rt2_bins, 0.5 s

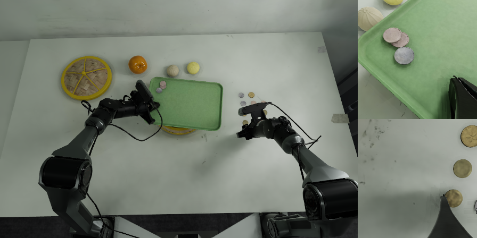R 339 -248 39, 29 8 -95, 29 -96 0, 34. L 431 108 82, 37 -63 -68, -86 -52 1, 0. Camera 55 14 912, 36 1 -93, -2 -100 -2

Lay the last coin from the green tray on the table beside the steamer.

0 129 119 176 130 124 116 97 127 129 141 128 128 128 255
